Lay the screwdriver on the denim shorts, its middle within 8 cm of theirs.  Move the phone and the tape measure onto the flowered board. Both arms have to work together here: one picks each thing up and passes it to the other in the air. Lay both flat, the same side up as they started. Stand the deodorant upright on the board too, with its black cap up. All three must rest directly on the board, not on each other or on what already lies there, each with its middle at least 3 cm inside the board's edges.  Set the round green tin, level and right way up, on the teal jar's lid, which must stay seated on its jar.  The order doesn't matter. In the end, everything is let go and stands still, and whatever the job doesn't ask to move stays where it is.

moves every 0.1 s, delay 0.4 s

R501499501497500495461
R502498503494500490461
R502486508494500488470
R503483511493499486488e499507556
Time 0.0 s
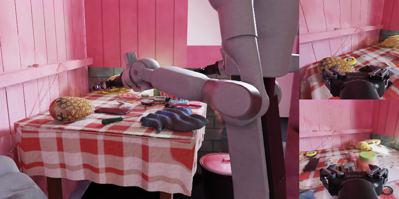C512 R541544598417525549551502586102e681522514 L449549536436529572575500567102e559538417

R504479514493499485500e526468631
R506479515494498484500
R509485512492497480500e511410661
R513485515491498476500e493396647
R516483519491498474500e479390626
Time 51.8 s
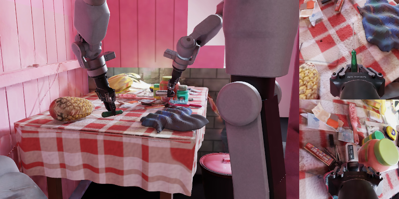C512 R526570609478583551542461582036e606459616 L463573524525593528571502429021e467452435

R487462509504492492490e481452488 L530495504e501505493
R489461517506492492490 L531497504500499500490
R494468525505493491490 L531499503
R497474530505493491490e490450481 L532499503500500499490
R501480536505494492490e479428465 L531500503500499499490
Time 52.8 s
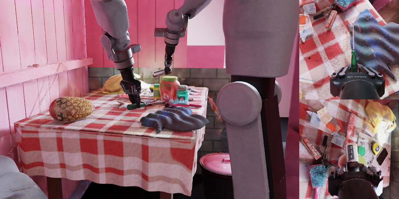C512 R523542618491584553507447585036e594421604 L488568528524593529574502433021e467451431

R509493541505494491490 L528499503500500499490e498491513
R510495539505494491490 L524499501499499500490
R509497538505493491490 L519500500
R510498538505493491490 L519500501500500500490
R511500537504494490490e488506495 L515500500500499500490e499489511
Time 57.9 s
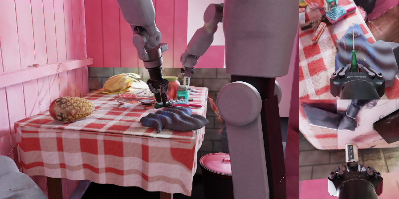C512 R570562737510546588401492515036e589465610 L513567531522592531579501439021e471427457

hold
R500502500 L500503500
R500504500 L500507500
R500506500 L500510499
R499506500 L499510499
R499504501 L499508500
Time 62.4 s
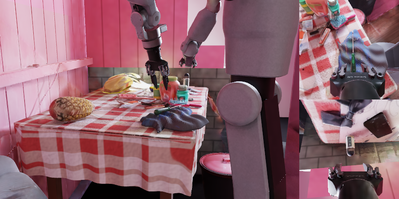C512 R568545719509546588401493514069e591438609 L512548529522593530579502439048e477414447

hold
hold
hold
hold
hold
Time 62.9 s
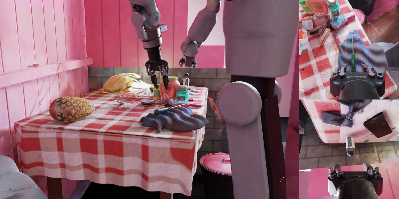C512 R568545719509546588401493514069e592438609 L512548529522593530579502439048e477414447

done
